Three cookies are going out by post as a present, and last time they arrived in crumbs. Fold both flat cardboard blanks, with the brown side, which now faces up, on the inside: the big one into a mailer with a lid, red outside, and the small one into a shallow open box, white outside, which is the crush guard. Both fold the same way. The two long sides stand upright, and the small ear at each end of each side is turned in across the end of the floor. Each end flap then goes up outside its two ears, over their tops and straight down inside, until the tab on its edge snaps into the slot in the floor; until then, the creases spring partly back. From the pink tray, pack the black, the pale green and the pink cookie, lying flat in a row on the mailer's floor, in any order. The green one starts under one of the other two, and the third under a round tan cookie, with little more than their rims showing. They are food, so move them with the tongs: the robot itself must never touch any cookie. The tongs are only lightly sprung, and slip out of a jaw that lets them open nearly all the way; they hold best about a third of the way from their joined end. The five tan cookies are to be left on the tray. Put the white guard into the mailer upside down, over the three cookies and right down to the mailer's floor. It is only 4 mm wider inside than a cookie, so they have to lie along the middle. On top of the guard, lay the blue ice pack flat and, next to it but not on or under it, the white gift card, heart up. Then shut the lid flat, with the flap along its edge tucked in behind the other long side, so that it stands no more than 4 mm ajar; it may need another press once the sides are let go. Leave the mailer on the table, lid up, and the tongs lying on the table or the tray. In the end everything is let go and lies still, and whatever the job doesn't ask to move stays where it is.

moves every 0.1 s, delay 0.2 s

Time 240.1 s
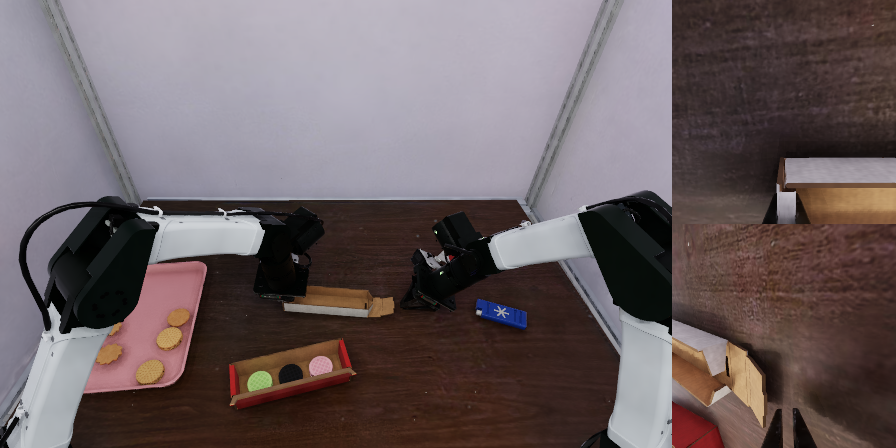C540 R536664376440579513579561499007 L474665382500596527600502493008

hold
L499491500
L499482500
L499483500
L500483500
R493501500500500502500 L500486500
R486501500500499504500 L500487500
R480502500501499506500 L500487500
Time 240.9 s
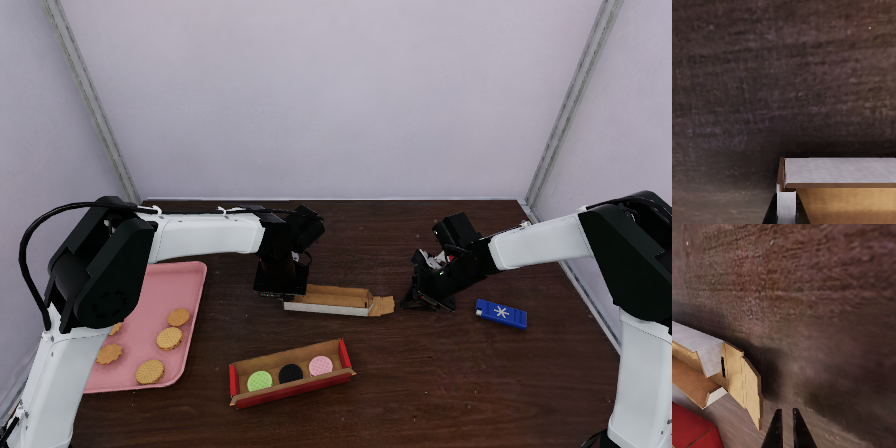C540 R536664376440579513579561499007 L474664382500596526600502493008

R478504500500499507500 L500487501
R480506497499499505500 L501488501
R486510495497499503500 L501489501
R492512494496499501500 L500491501
R494512494496499500500 L501497501
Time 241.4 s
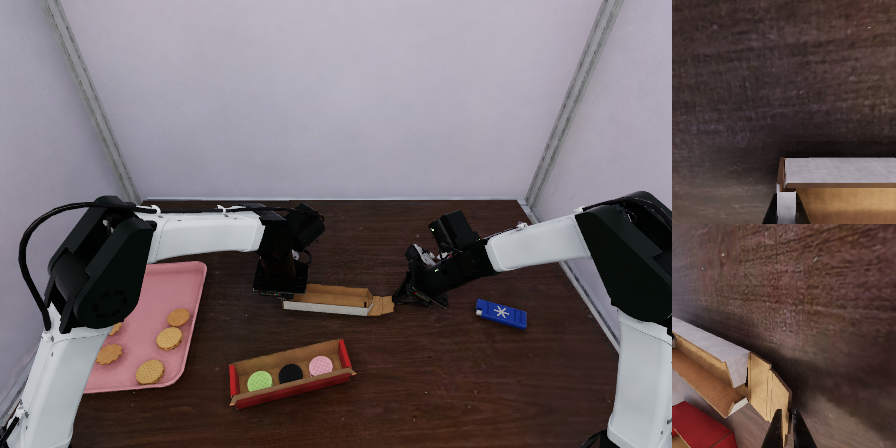C540 R532662378435574516575566503007 L474663382499597526600503493008

R495511494496499500500 L502502501
R496511494496499500500 L501508500
R496512494496500500500 L501509500
R496510494496499500500 L501512500
R496507495 L501515500
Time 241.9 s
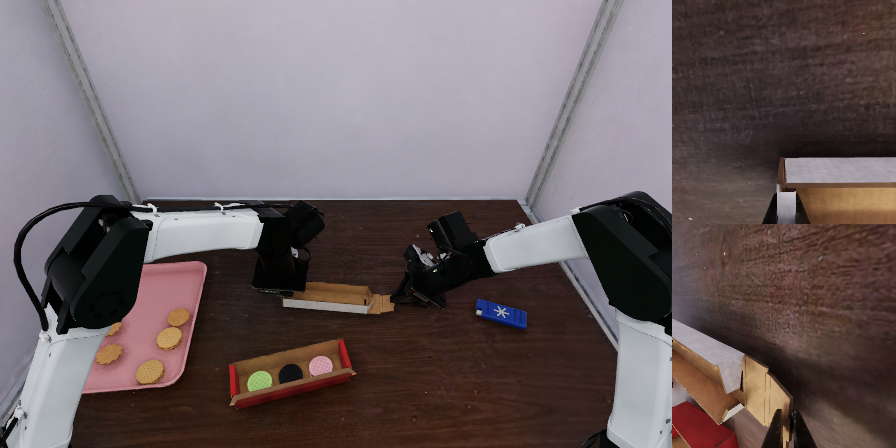C540 R531663378434573516575567502007 L474661382499596527600503493008

R497503495 L502518500
R498500497 L502518501
R499498498 L503517502
R499498499 L503516502
L503515502
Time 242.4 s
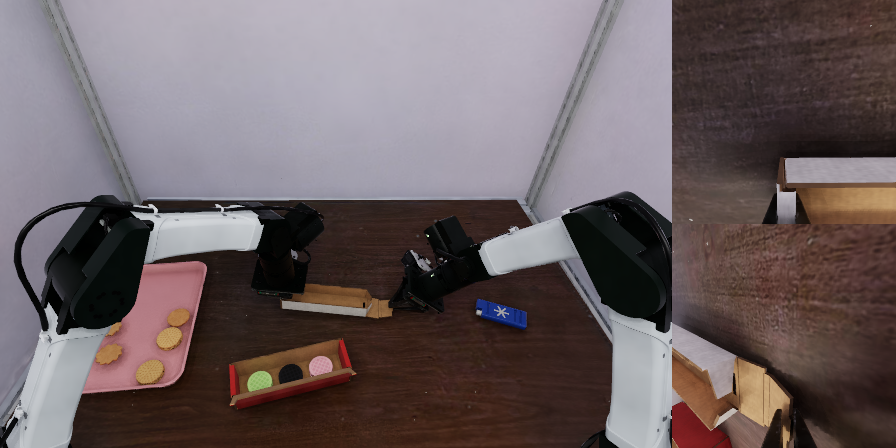C540 R530665377434574513575566501007 L473662381499597526600504492008

L503514502
L503514502
L503513502
L502511501
R500499501 L501509500
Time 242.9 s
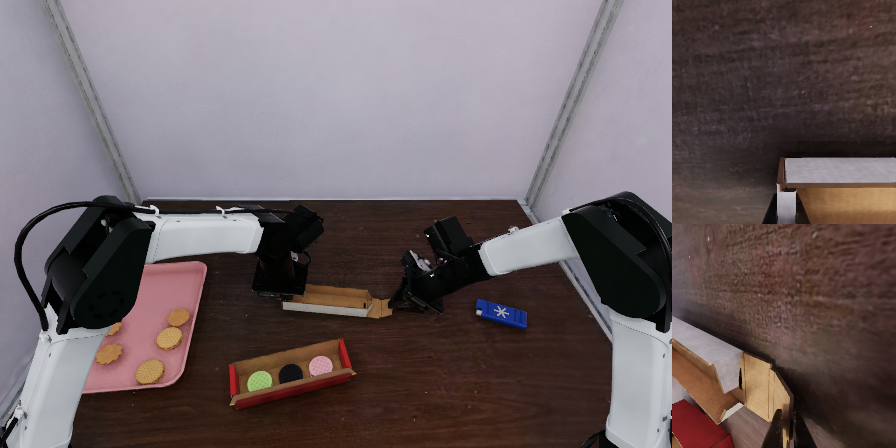C540 R530665377434574512574567501007 L474664382500596527600502492008

R501499502 L500508499
R500498502 L500507498
R500498502 L499505497
R500498503 L498503497
R500498503 L498502496
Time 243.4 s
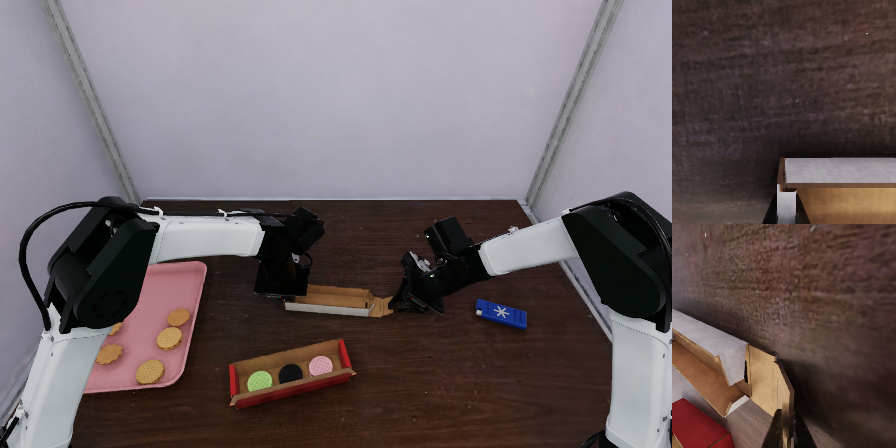C540 R530666376434574512574567500007 L475665383501596529600501492008

R500498503 L498501497
R500498503 L498501497
R500498503 L498501497
R500498503 L498501497
R500498503 L498500497
R501499502 L498500498
L498500498
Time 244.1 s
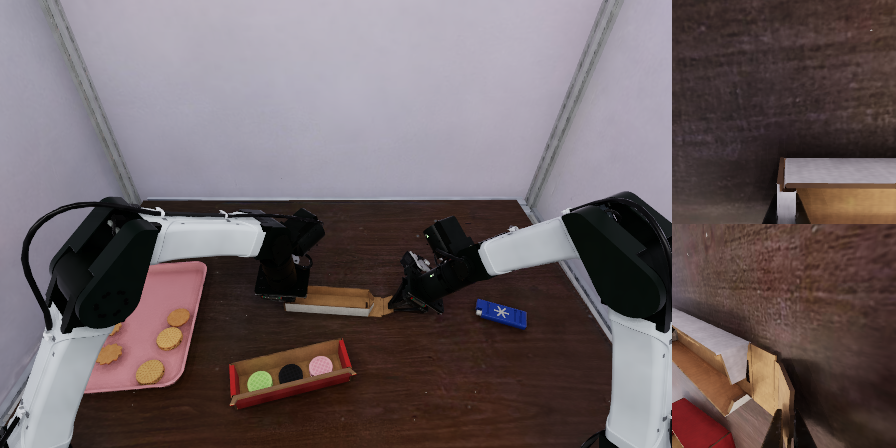C540 R530665376434574512574567500007 L475666382501596528600501493008

L498500499
hold
hold
hold
hold
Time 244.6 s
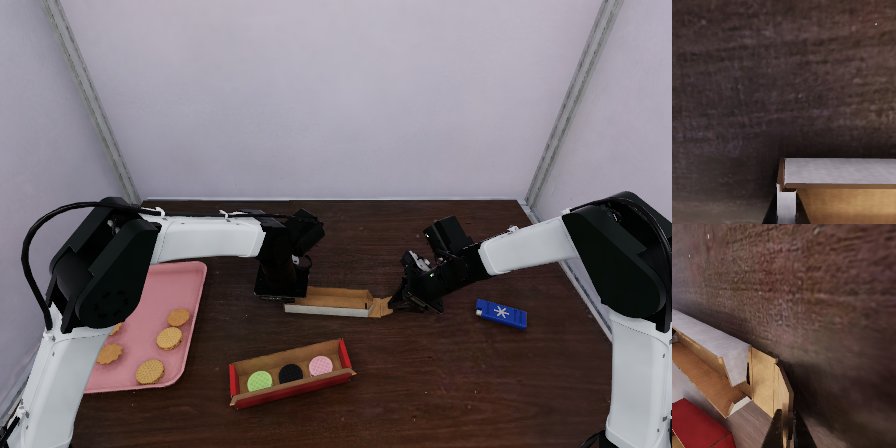C540 R530665377434574512574567500007 L474666382500596527600502493008

hold
R500494501
R500489501
R498483501
R496477501
R496474501
R495474500
R497481499
R498488498
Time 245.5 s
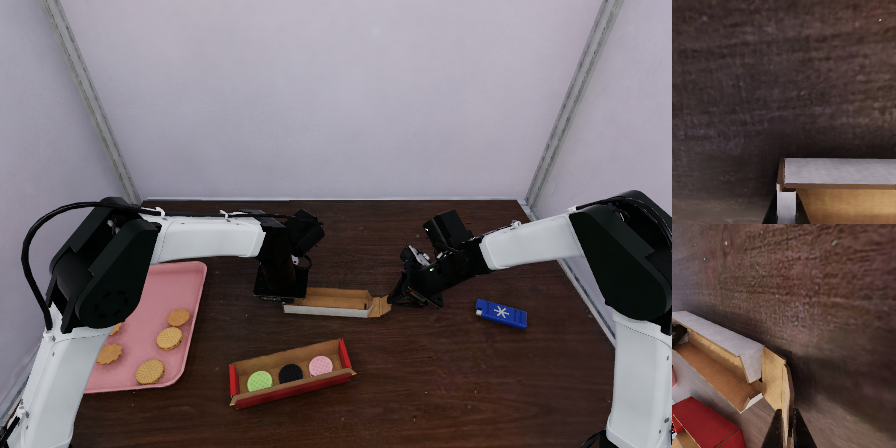C540 R529660377433573512574567501007 L474666382500596526600502493008

R508490497
R516489497
R521493498500501498500
R523499497
R520504496
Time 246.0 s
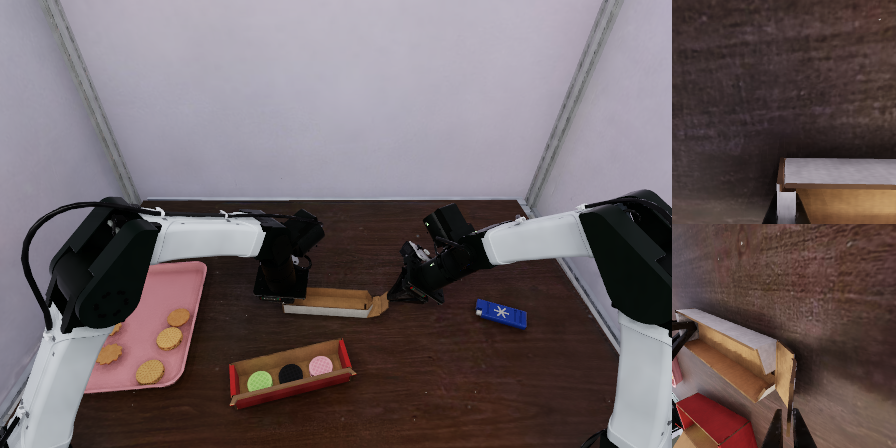C540 R530658377434574512574567501007 L474666382500596526600502493008

R515512492498499497500
R510515490498499496500
R508517490498499496500
R508516491498499497500
R507517492498499497500
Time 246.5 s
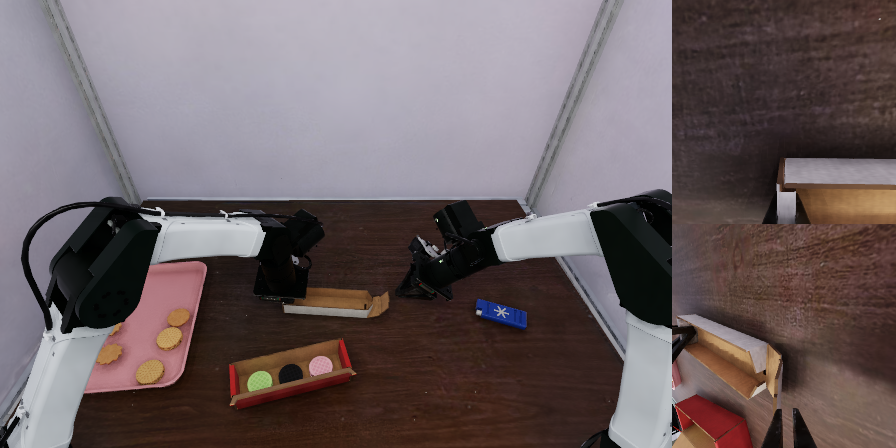C540 R534657378435574514575566501007 L474666382500596526600502492008

R505518493499499497500
R504520494499499496500
R504523494499499496500
R505523494498499496500
R505522494498499496500
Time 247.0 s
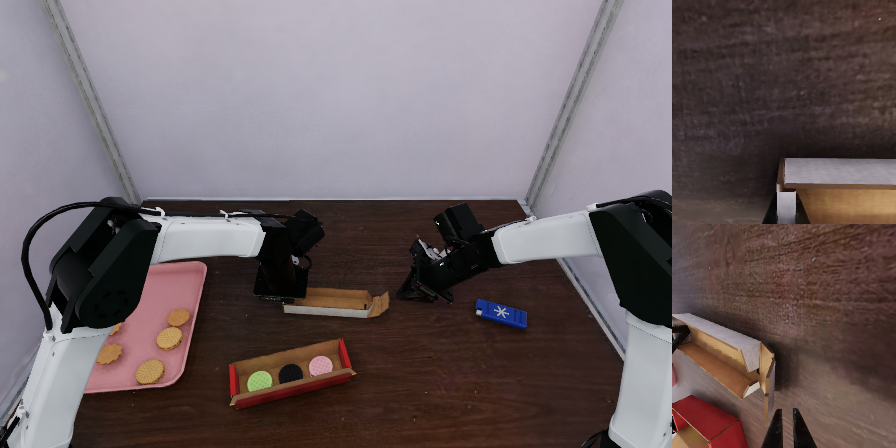C540 R534659378435575515576565501007 L474666382500596526600502492008

R505520493497499496500
R505518493498499497500
R505517492498499497500
R505516492498499497500
R505515493498499497500
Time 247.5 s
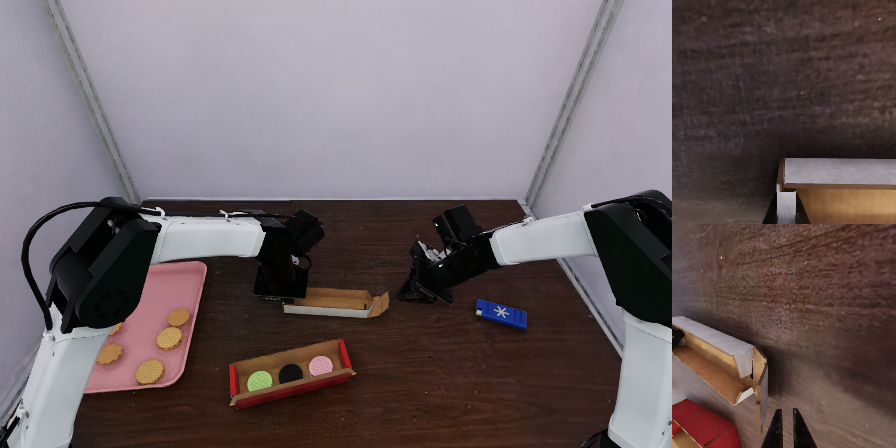C540 R534660378436575515576565501007 L474666382500596526600502492008

R503510495
R501504498
hold
hold
hold
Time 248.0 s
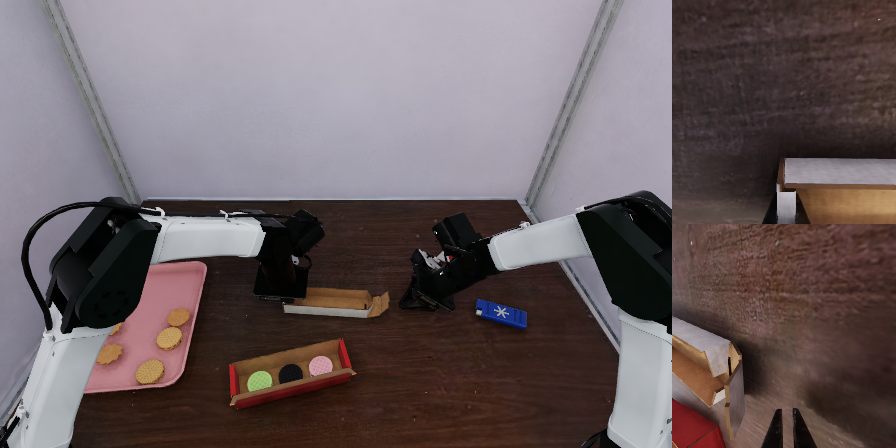C540 R536664377438578513578562500007 L474666382500596527600502492008

R491500499500500503500 L501501500
R483502499500499506500 L500502500
R476498500500499508500
R472494500499500509500
R473488500498501509515 L499502499
R474482502498501509515 L499502499
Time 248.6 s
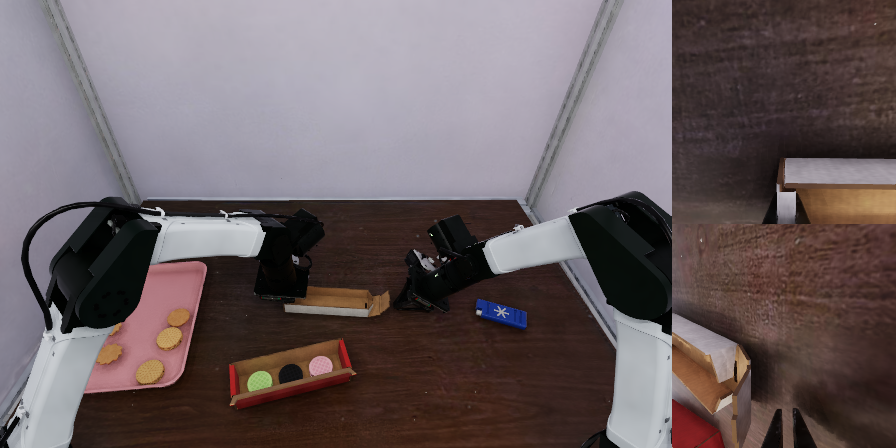C540 R532665377436576513577564503007 L475666382501596527600502492008

R474484503498501508518 L499502499
R472484505498501507509 L499502499
R467486507499500507506 L499502499
R465488508499500507500 L499502498
R469490508500500507496 L501502498
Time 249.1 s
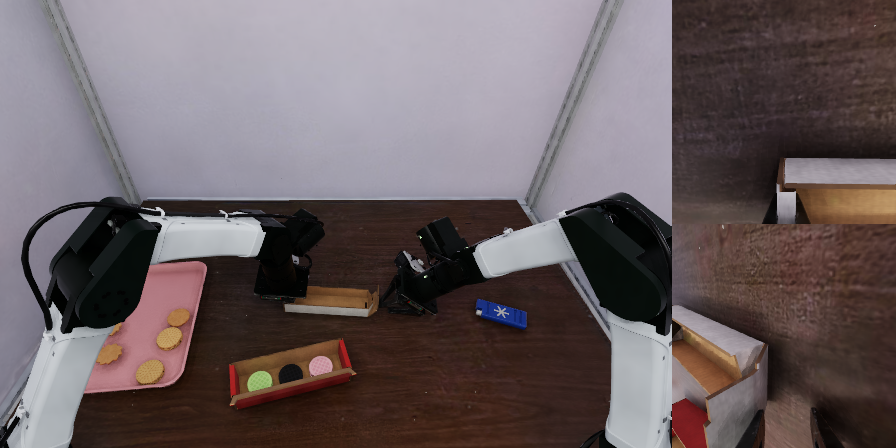C540 R526665376433573512574567502028 L474666382500596527600502493008

R474490507500501506500 L502501497
R482491506500502500500 L503501497
R486492505500502494500 L505501497
R488494505499502489500 L505501497
R490496503499502486500 L506501497
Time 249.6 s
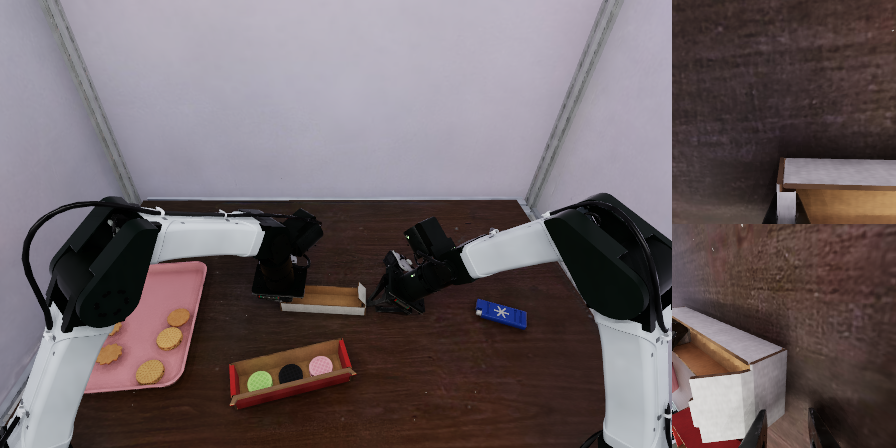C540 R520665377433573512574568501025 L472666383498596528600504494008

R491497502499502485495 L506500497
R490497502499502485495 L506500497
R490498501499502485500 L506500497
R492498501499502485500 L506500497
R492498500499502485500 L505500498
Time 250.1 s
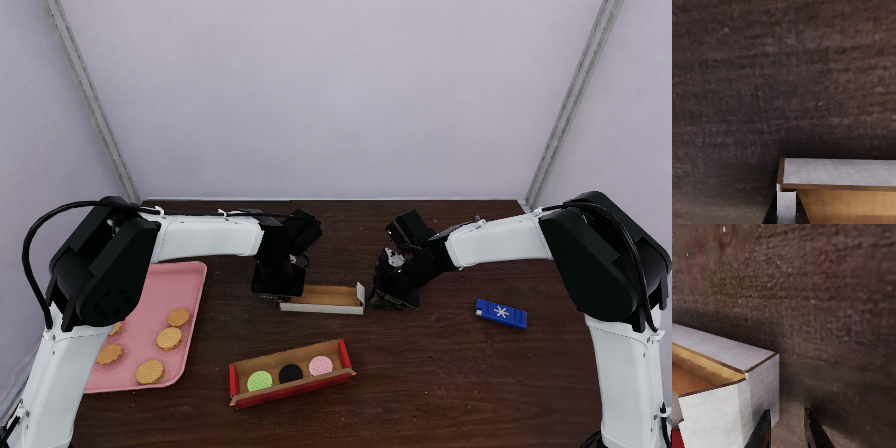C540 R520666378449585513585552498021 L472666383497596528600504494008

R491499500499502485500 L505500498
R491499500498503483500 L505501498500501495493
R491499499498504482500 L505501498499501493493
R492498499498504481500 L505501498499501493493
R492498499499505481500 L505501498499501494493
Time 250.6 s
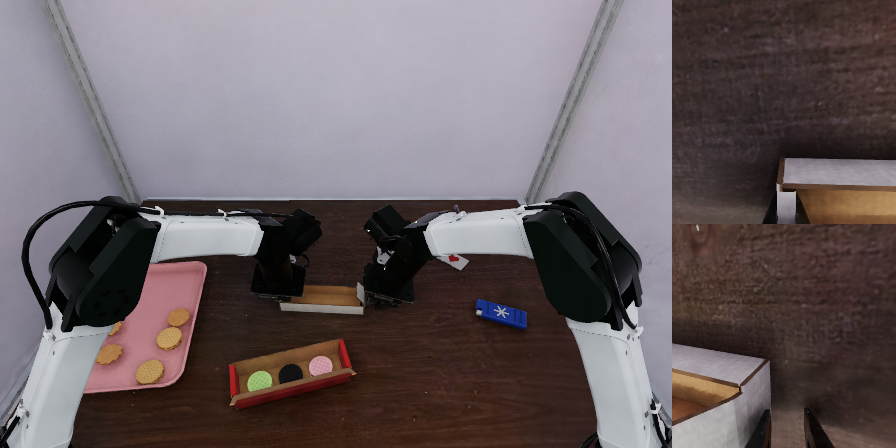C540 R520666378470595512595531497020 L472666383498596528600504494008

R490497498499505482500 L505501498498501494493
R489496498499505483500 L505501498498501495493
R487495498500504490500 L505501498498501495493
R486495498501504497500 L505501498498501495493
R485496499501503502500 L505501498498501495493
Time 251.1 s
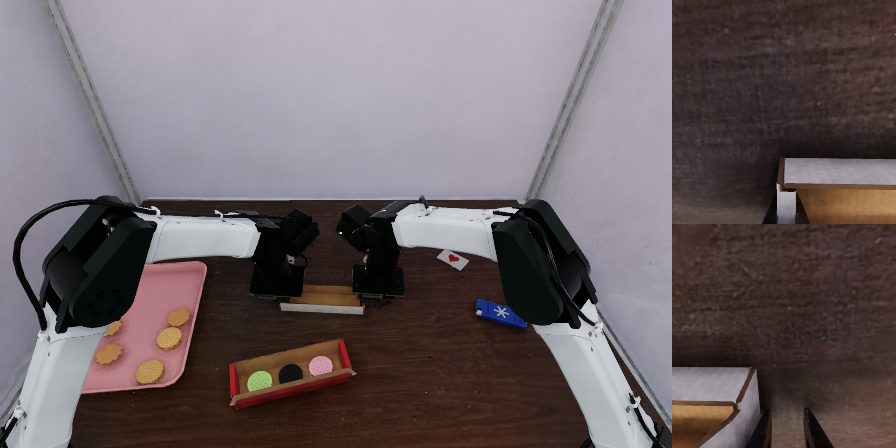C540 R521667378497600509600503495020 L472666383500596529600502494008

R484496499501503504500 L505501498498501495493
R483496499501503504500 L505501498498501495493
R484496499501503505500 L505501498498501495493
R484496499501502505500 L505501498498500496493
R484496500501501505500 L505501498497500496493
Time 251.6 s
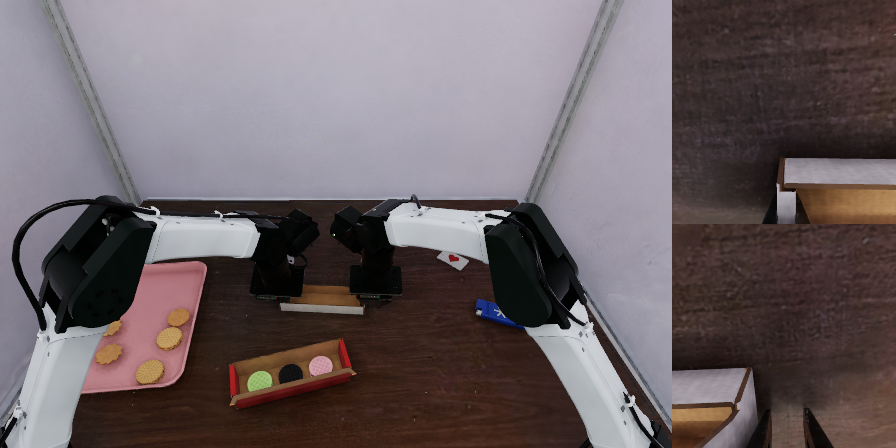C540 R522666378503600510600498493020 L472666383500596530600502494008

R484496500501500506500 L505501498497500496493
R484496500501500506500 L505501498497501496493
R484496500501500506500 L505501498497501496493
R484496500501500506500 L505501498497501496493
R492494500501500508500 L505501498497500496493
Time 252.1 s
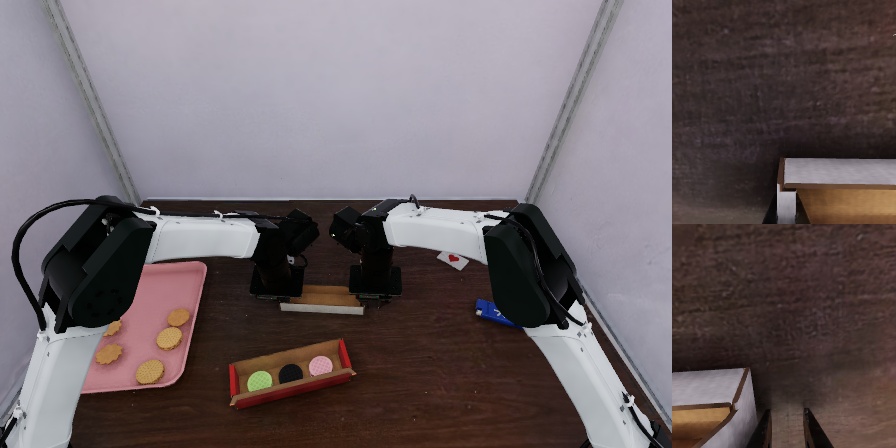C540 R522666378503600509600497492020 L472666383500596530600502494008

R500492500501499510500 L505501498497500496493
R500492499501499510500 L505501498497500496493
R502486501502499515500 L504501498498501496493
R504481502502498518500 L504501498498500496493
R504481502501498517500 L503501498498500496493
R503478503502497520500 L502501499498500497493
R501476506503496523500
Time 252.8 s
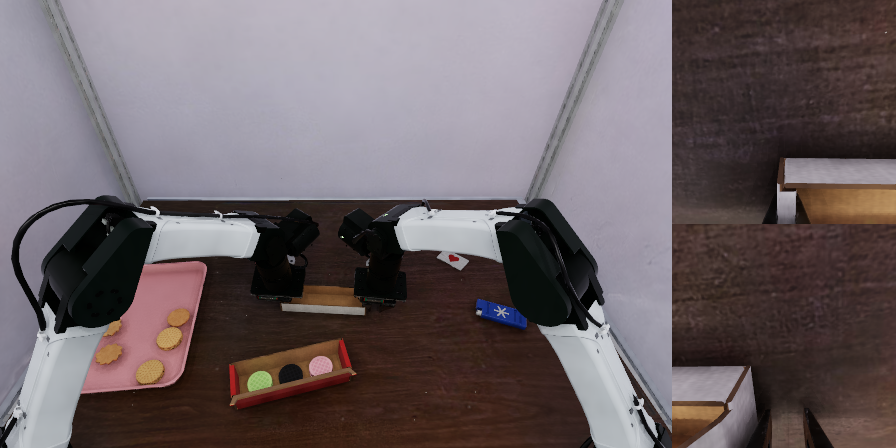C540 R522667376494599510599507491020 L473666383503596529600499493008

R501477506504496521500 L498501500
R500475507505496523500 L496501500500499504493
R498475509506496525500 L492501500500498509493
R499477509506496528510 L491501500500498509493
R500476509507495530510 L491500501500498509493
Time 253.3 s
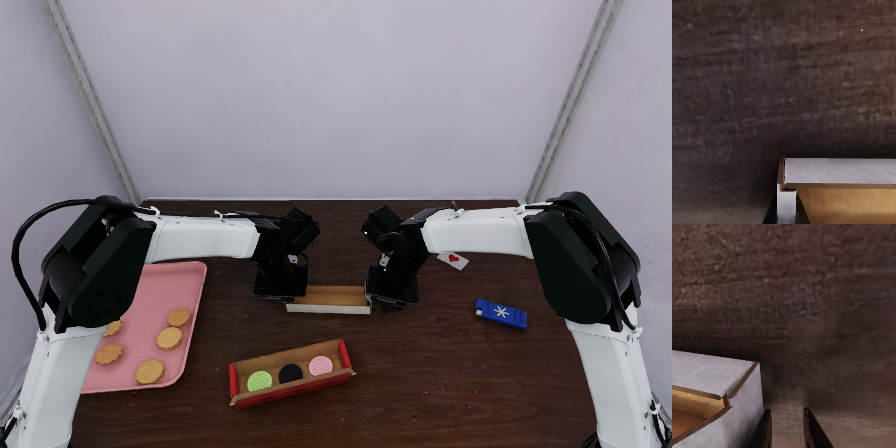C540 R524666375474596509596526492020 L476666382507596527600495492008

R497475511508495531507 L489501502500498508493
R494477510508494531500 L489501502500498507493
R493479510509494531500 L488501502500498507493
R492481510509494531500 L488501502500498507493
R493482509509495524500 L489501501500498507493
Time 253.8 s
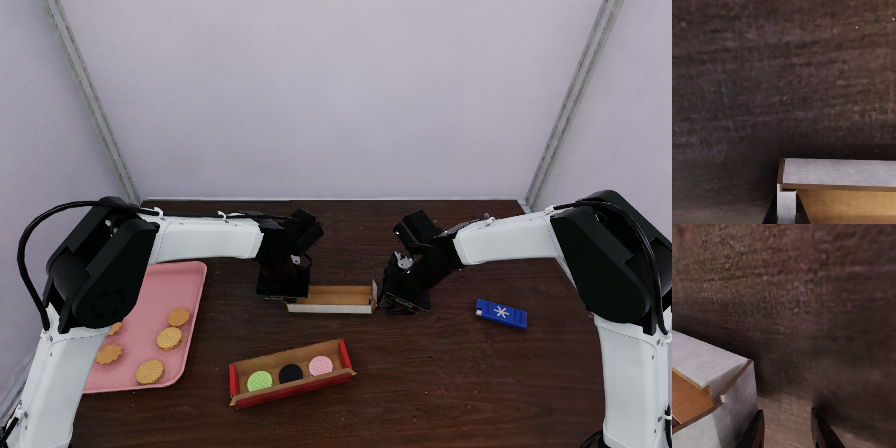C540 R525665375448585509585553493029 L476666382506596527600496492008

R494483509508496516500 L489501501500498506493
R495484507507497510500 L491501500501499505493
R497485506506497508500 L493501500501499503493
R499487504504498506500 L496501500
R501489502503498505500 L498501500
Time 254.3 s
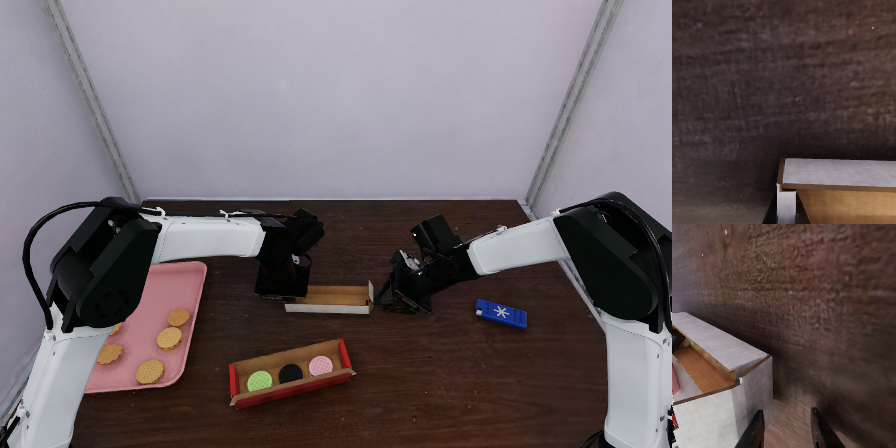C540 R524664377433573512573568498029 L475666382501596527600501493008

R502492501502498503500
R503493500
R504494500
R504495500
R504496501
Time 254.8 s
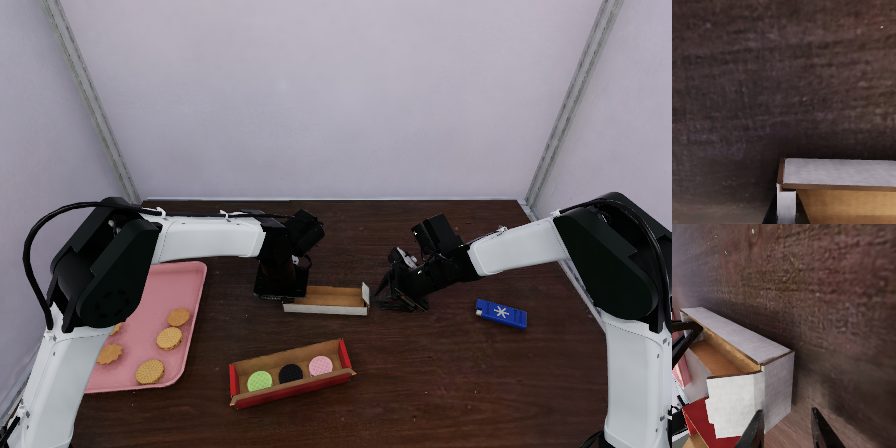C540 R522662377428569511570572501029 L474666382499596528600503493008

R503499501
R503503500
R503504500
R502504499
R502504500
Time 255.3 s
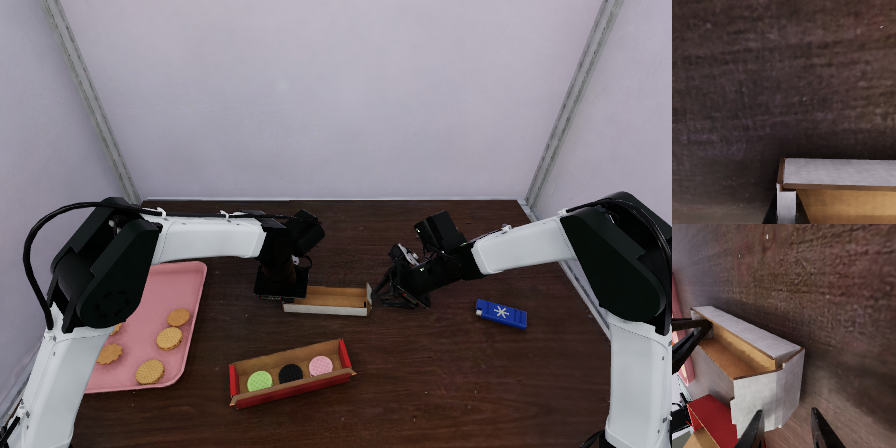C540 R522660377428568512569573503029 L474666382499596528600503493008

R502504500
R502503500
R501503501
R501502501
R500502501
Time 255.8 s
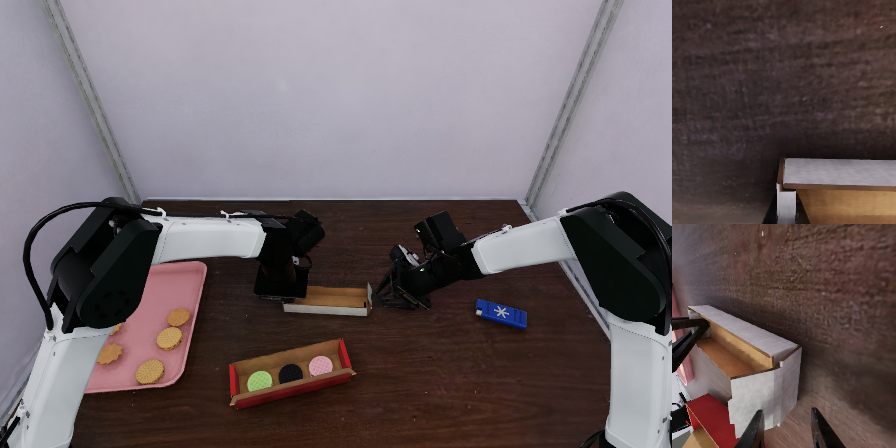C540 R523660377428569512569572502029 L474666382499596528600503493008

hold
hold
hold
R494500502
R489500504
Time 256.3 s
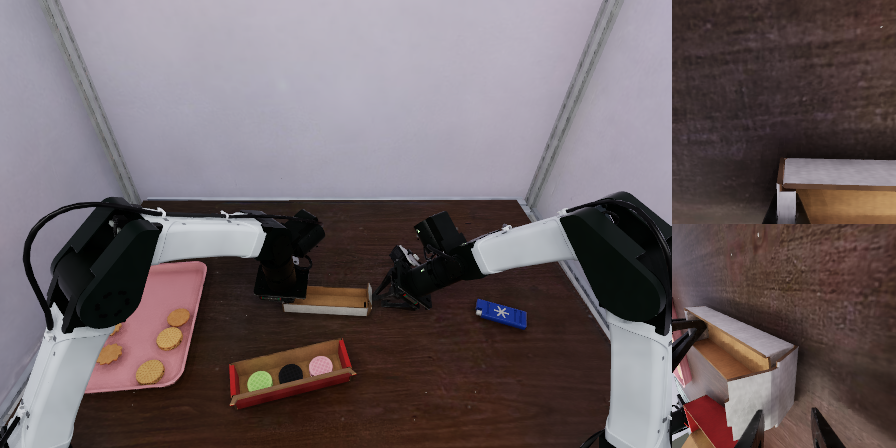C540 R523661377429569512570571502029 L474666382499596528600503493008

R489500504
R487501505
R485503503
R483504502
R484504501
R484504501
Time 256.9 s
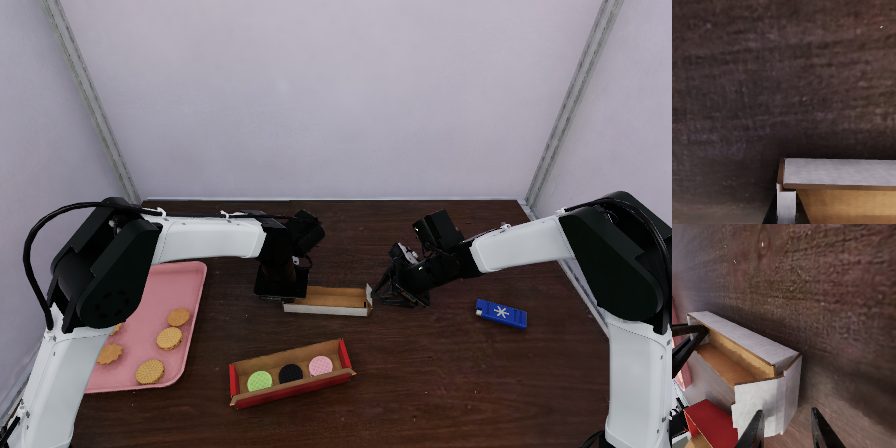C540 R522660378429570513570571502029 L474666382499596528600503493008

R484505501
R482505502
R484504502
R486503502
R489502502
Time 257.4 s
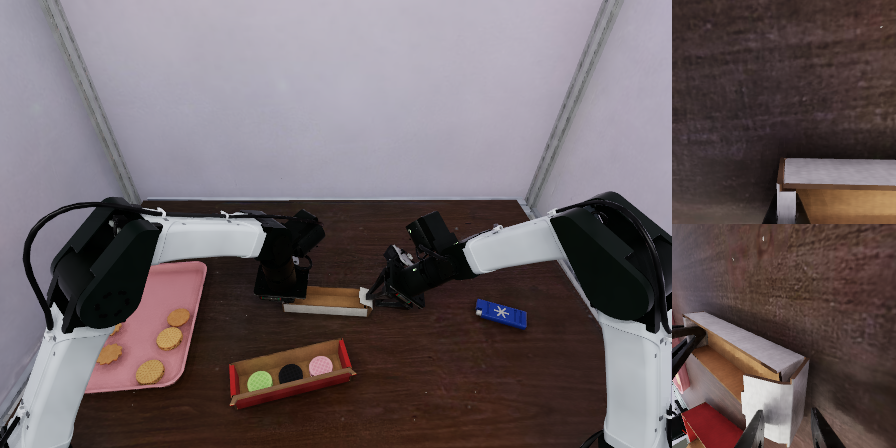C540 R520662378430570513571571502029 L474666382499596528600503493008

R490502502
R490502502
R490502502
R491501502
R494500501
R497499501
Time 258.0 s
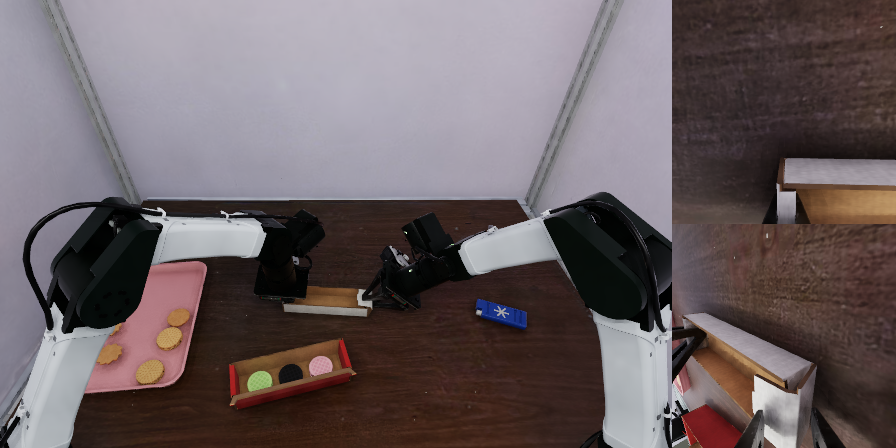C540 R518662378429570512570571502029 L474666382499596528600503493008

R498498501
R498498501
R498498501
R498498501
R498498501
R498498501
R498498500
R499498500
R499498500
R499498500
R499498500
R499498500
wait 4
R498498500501499501493
R497498500501499501493
R497500500500500495495
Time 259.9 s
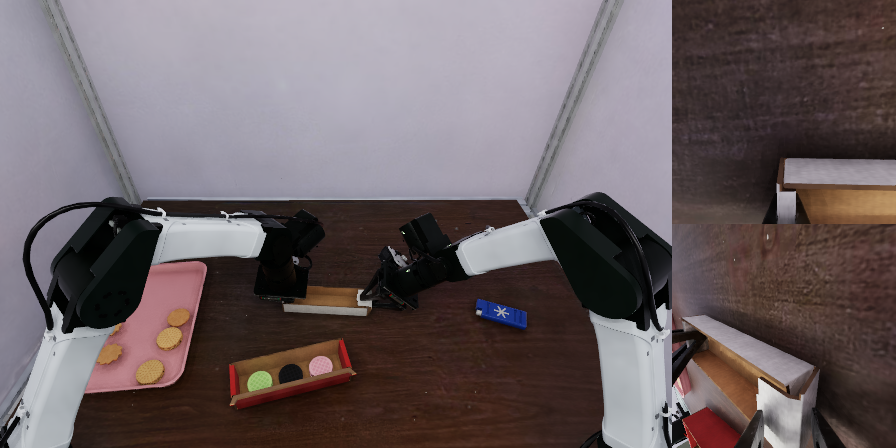C540 R517663379430570513570571501029 L474666382499596528600503494008

R498501499499500490500 L501500499
R499503499499501485500 L502500498
R501506497499501482500 L502500498
R502507497499501481500 L503500498
R503508496498501481500 L503500498
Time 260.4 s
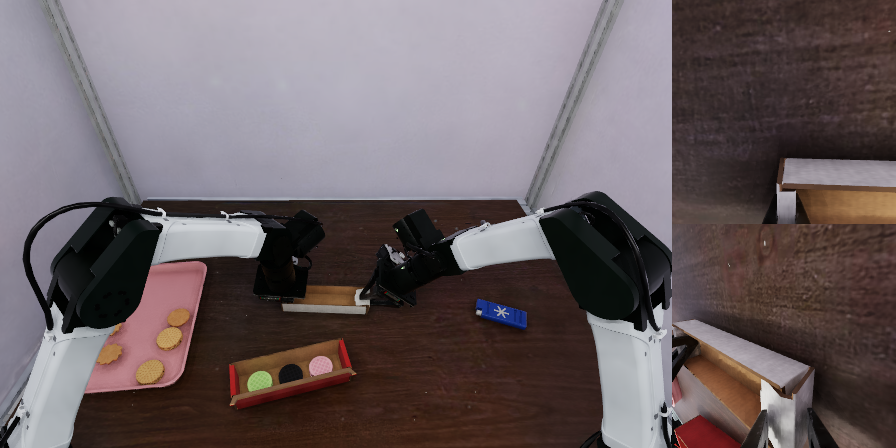C540 R516663379436576514576565499024 L473666383497596529600504495008

R504509496498501481500 L503500498498502498493
R505510496497501482500 L503500498498502498493
R506510495497501481500 L503500498498502498493
R507511495497502480500 L504500497498502498493
R508510495497502477500 L505500497498502494493
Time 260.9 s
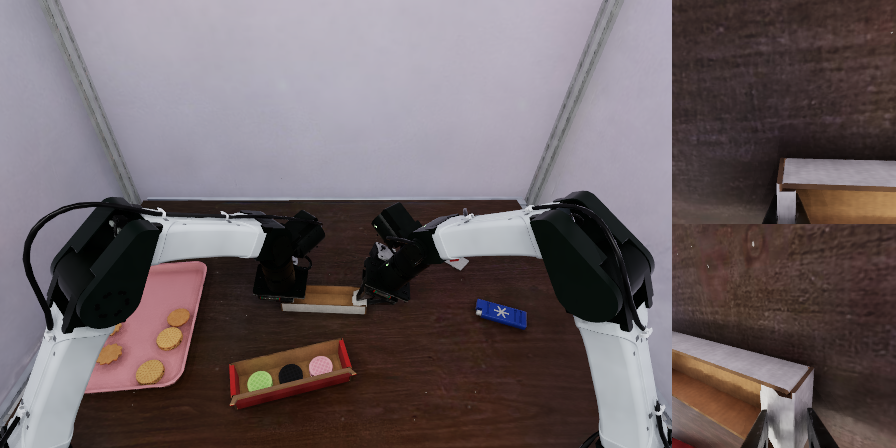C540 R515664380452587514588548498024 L473666383497595530600505495008

R509510495497503476500 L504501497497502491493
R510510494496503474500 L505501497498502491493
R511510494496504474500 L506501497497502493493
R512509493496505475500 L508501497497503495493
R513508493496505478500 L508500497498503495493
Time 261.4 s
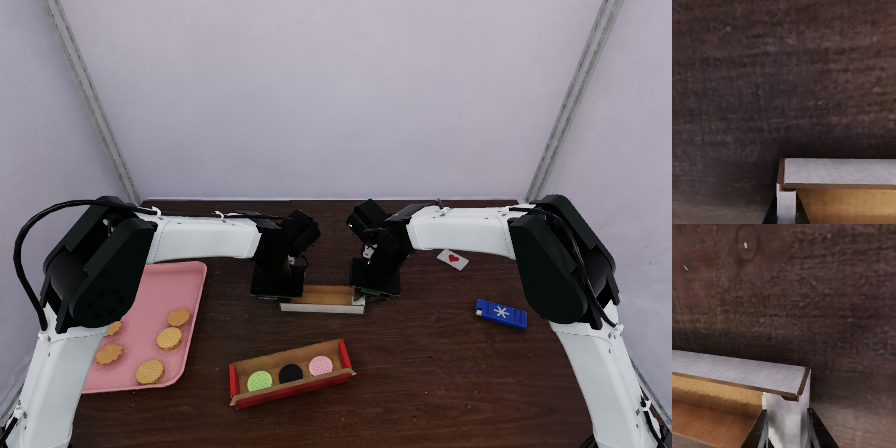C540 R514664380474596513596526498024 L472666383499596530600502496008

R513506492497505484500 L508501497498503496493
R513505492497504489500 L508500497498503496493
R513505492497503492500 L507500498498503496493
R512504493497503494500 L506500498498502496493
R512504493496503494500 L506500498498501496493
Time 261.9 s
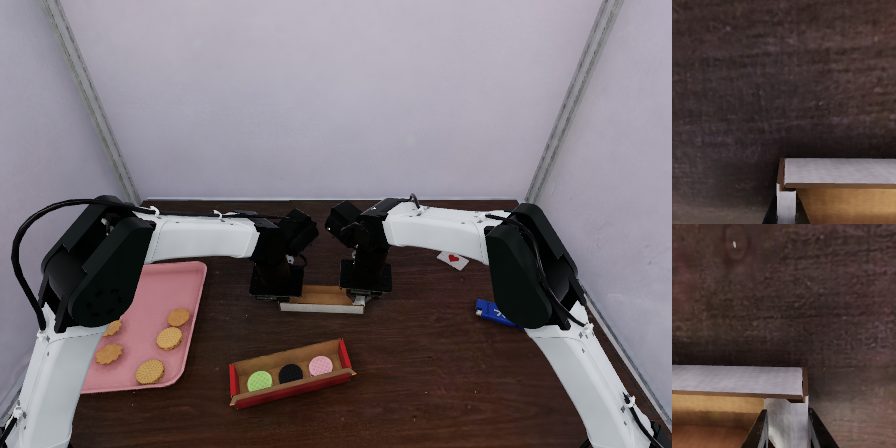C540 R514665380491599513599510495024 L472666383500596529600501495008

R511504493496503494500 L507500498499501496493
R513504494497502494487 L507500498499501496493
R514504494497502495487 L507500498499501496493
R513504495497501496481 L506500498499501497493
R510503495497501498488 L506500498499501496493
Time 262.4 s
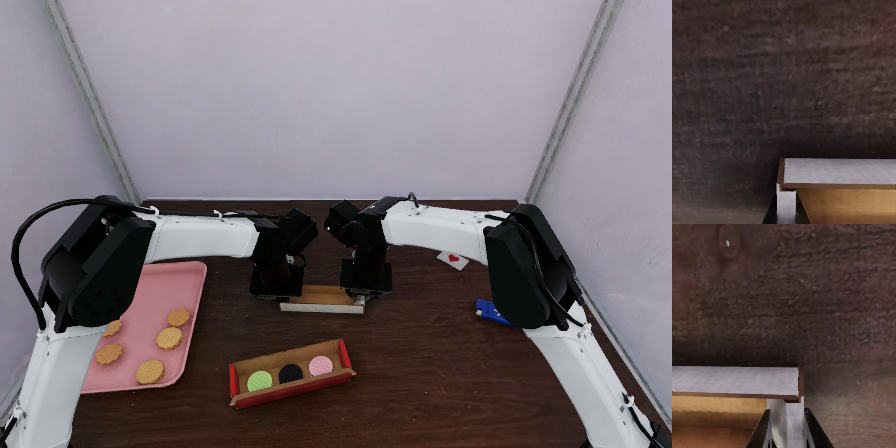C540 R515664380494599513600507494013 L472666383501596529600501495008

R507503496497501499493 L506500498499501497493
R507502496497501499493 L505500498499501497493
R507502496498501499493 L505500498499501497493
R507502496 L505500498499501497493
R507502496 L505500498499501497493
R506501496 L505500498499501497493
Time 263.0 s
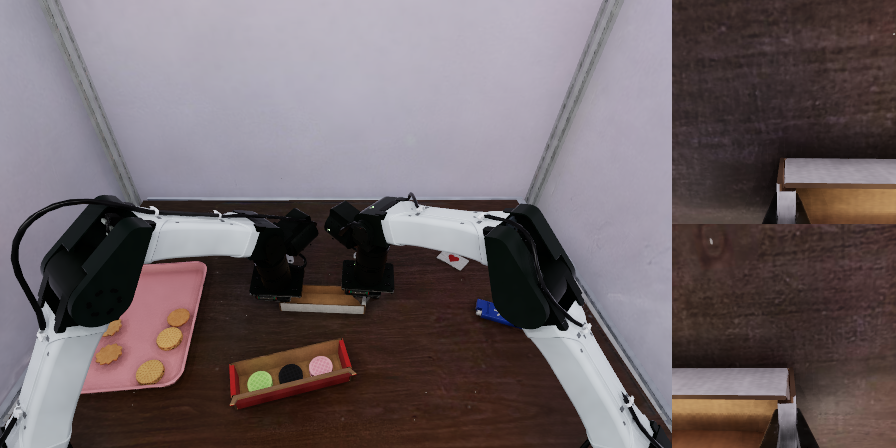C540 R516665380496599513600505494009 L472666383501596529600500494008

R506500496 L505501498499500497493
R506501496 L505501498499500497493
R505501496 L505500498499500497493
R504501496 L504500498
R503500496 L504500498
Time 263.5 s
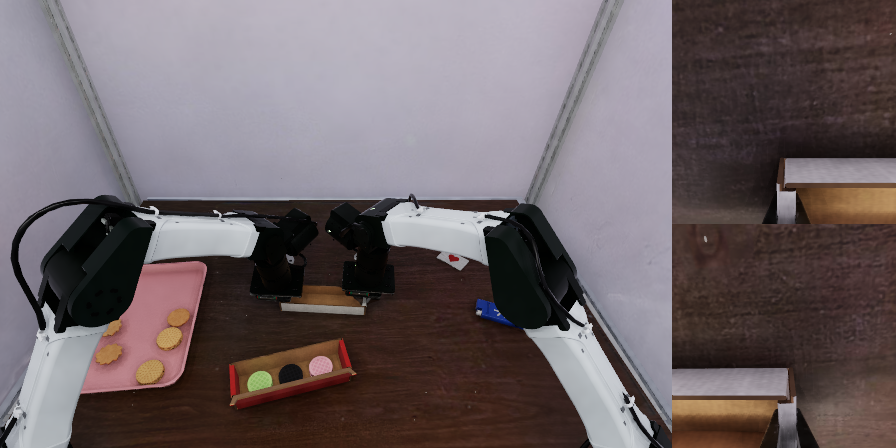C540 R516665379496599513600505493009 L473666383502596529600500494008

R503500496 L503501498
R503500496 L503500498
R503500497 L503500498
R502500497 L503501498
R501500497 L503501498
R501500497 L503501498
R501500498 L503501498
R501500498 L503500498
R501500498 L503500498
R501500498 L503500498
L503500498
L503500498
L503500498
L503500498
L503499498
L503497498
L502497499
L502498499
L502498499499500499515
L502498499499500499515
L502498499499500499513
R498501503 L500497500
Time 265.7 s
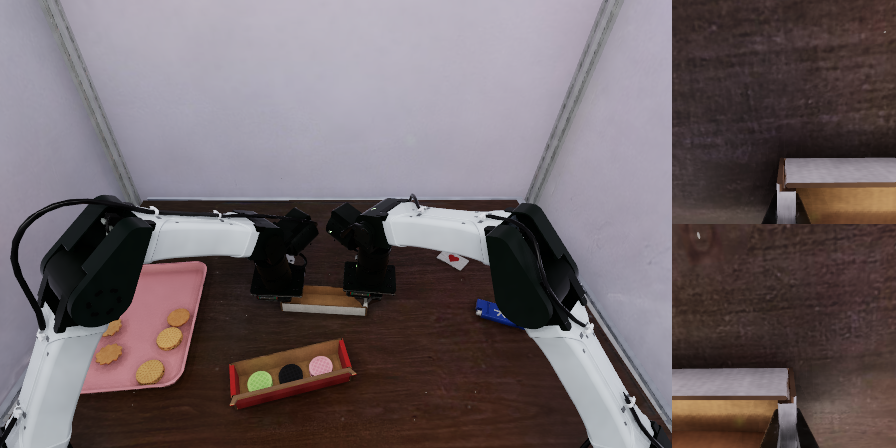C540 R517665379496599512600505493008 L473666383504596527600498493014

R498501505 L499497501
R497501505 L498497502
R497501505 L498497502
R497501505 L498497502
R498501506 L498482502503501499500
R498500506 L497467501505504497500
R498501505 L497465501505504496500
R498501504 L492458501509509492500
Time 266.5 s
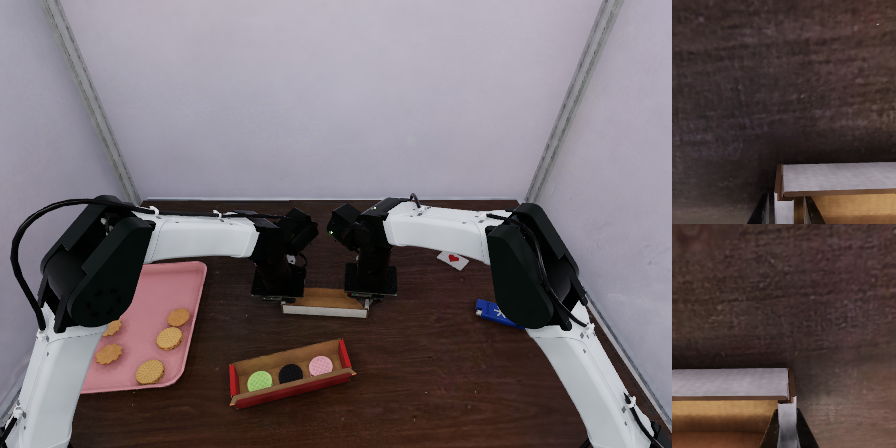C540 R518665377496599510600504493008 L474666382505596526600497492021

R499501504 L488456502512513489500
R499495504501500508493 L480460503515516486500
R498489504502500516493 L478459511518518483500
R497485504502499523493 L479460515520519481500
R496480504502499528493 L482461516521521481500
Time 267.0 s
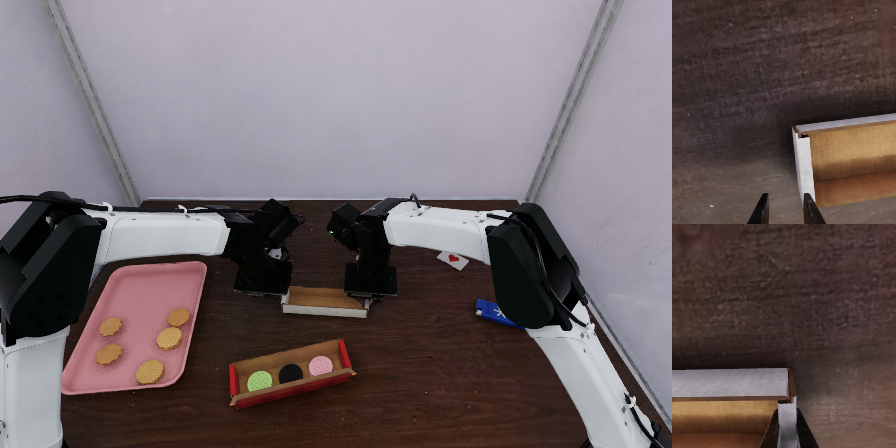C540 R518665377494599510600506493008 L468657378514594530598491482021

R493477506504498529493 L485460515522522481505
R490473509506498531493 L487458513522522481505
R487469511507498533493 L497453511523523481511
R485465513509498534493 L506448509523523480508
R485462514510498535493 L521450507524524480513
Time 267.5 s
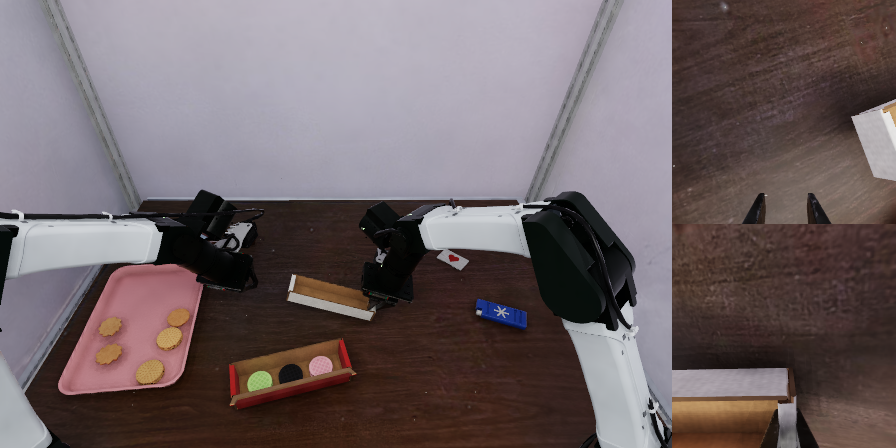C540 R520664375468595506594532491008 L457649380537585539590478462027

R485461514510498535493 L530453504523523481508
R486460513510498535493 L535458502523523481512
R486460512509498535493 L537459502522522481508
R488459511509499535493 L539457500523522480512
R488457511509499535493 L541456499523522480508
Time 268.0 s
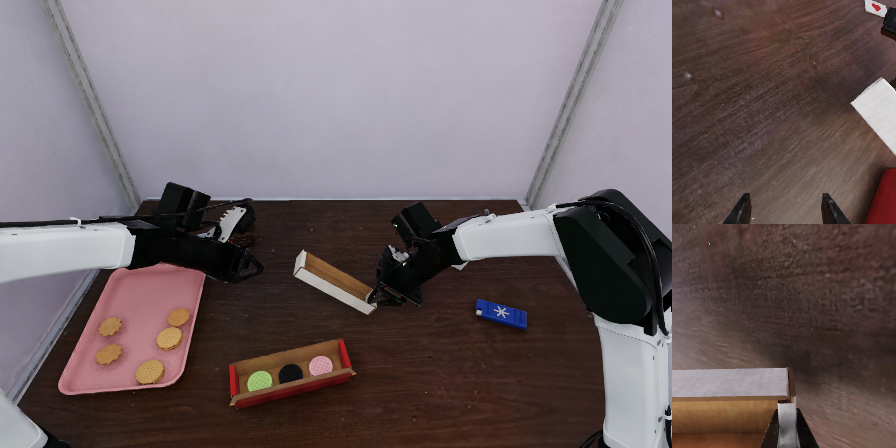C540 R519659375438578507578562492008 L462638380561568541574471439045

R490456510509499536493 L541457498523522480517
R490453510509499536493 L541460497523523481513
R491452509509499536493 L541465497522522481508
R492451509510499536493 L541470496521522482500
R494452508510499536493 L541470496522522481500
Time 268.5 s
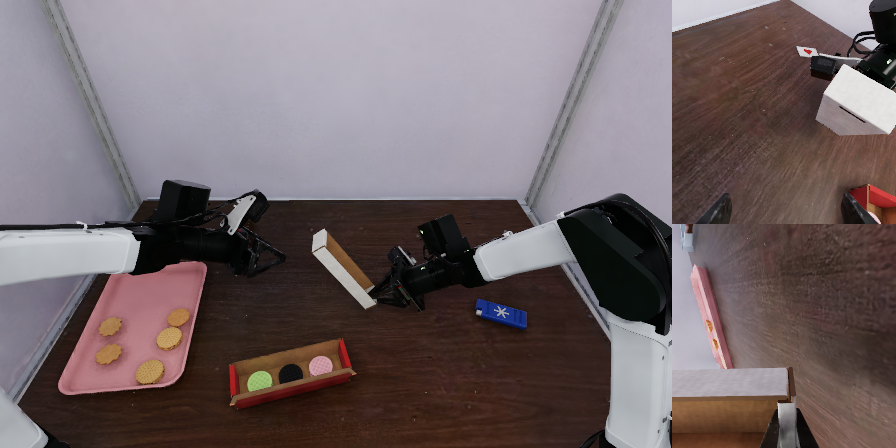C540 R518655375416553509552585492008 L474628380580547537553472420067

R496457506509499535493 L541468496523522481500
R498464505507499534493 L542466498524522480500
R500466504507499534493 L542464499525521479500
R500467503507500526493 L542462500526521479500
R502468502508500519493 L538463499525520479500
